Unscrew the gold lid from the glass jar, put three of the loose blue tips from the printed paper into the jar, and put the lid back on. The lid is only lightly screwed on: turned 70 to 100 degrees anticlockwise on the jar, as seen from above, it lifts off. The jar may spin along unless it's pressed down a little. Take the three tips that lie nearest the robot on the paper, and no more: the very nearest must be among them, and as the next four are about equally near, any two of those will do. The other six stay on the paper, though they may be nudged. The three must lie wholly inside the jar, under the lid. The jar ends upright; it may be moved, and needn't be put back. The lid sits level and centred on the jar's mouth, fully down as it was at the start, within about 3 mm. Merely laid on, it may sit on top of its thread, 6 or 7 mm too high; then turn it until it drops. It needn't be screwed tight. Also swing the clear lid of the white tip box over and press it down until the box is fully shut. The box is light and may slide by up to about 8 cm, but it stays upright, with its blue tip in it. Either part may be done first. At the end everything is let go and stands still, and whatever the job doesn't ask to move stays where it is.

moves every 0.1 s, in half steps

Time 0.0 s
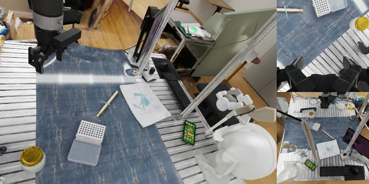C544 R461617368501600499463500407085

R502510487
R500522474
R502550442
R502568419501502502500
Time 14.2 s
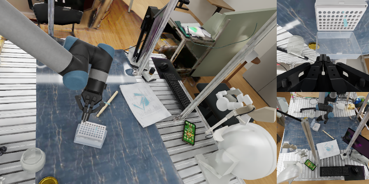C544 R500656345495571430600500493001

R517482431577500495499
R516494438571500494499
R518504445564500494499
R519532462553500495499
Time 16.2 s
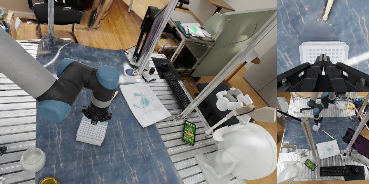C544 R510671355500600500600500492001

R500460500
R502472499
R502486499
R502496499
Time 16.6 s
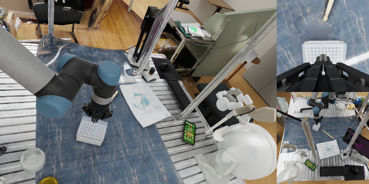C544 R510667355500600500600500492001

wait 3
R508492505503510498499
R513486511506520499499
R537488538516546495524
R557496559522564494524
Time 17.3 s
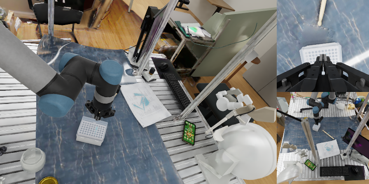C544 R514665359502600506597499475007

R580508585529586489524
R588514594529592487512
R595518601525596480500
R597518600523594476500
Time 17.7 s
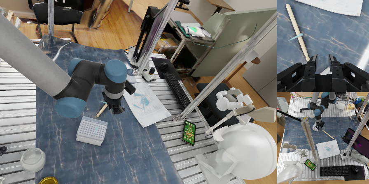C544 R530667376520597517567499426025

R598520602518594472500
R599522601517594471500
R602530606510594470500
R605538607507590470500
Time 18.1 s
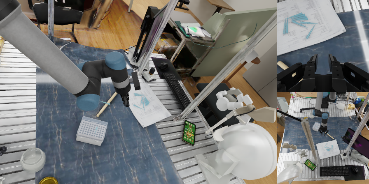C544 R548670394545589506513500401025

R597548600500576474500
R587552592498564478500
R561546566497540488500
R543536547499526491500
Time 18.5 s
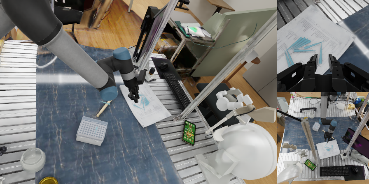C544 R563678409555582487477500403025

R516522518499510498500
R506514510
R498508501
R499506503
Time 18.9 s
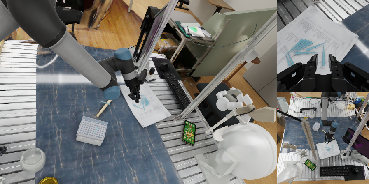C544 R565679411555582485473500404025

R499506503
R498506501
R498504501
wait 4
R500516500
R501528497
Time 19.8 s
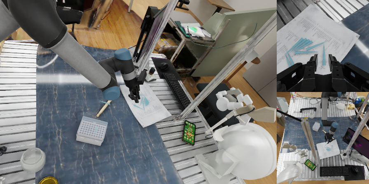C544 R565681411555582484473500404025

R501544497
R502548496
R501548495
R501540495
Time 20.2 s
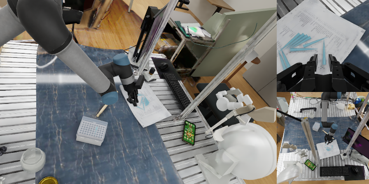C544 R565689411555582484474500404025

R500522496500500500475
R501510497500500500475
R501500497500500500476
R501500497500500500490
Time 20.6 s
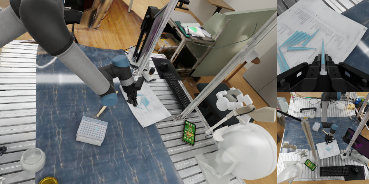C544 R565691410555582484474499404008

R490496499500500500492
R480492503500500500492
R474474504500500500492
R474456507
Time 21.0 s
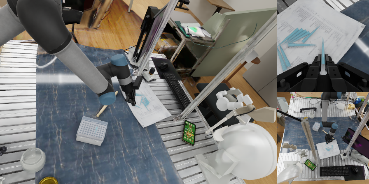C544 R562689411555582484474499404008

R480450505
R484456505
R493474504
R497484502
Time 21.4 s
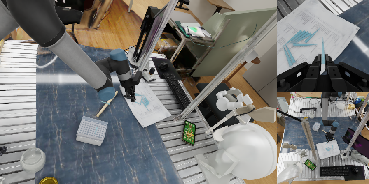C544 R559683411555582484474499404008

R498492501
R500492500
R500494500
R500494500
R500494500
R500496500
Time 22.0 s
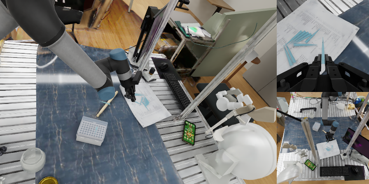C544 R559683412555582484474499404008

hold
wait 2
R488490488502500503492
R476480477502500508492
R446458446505500516492
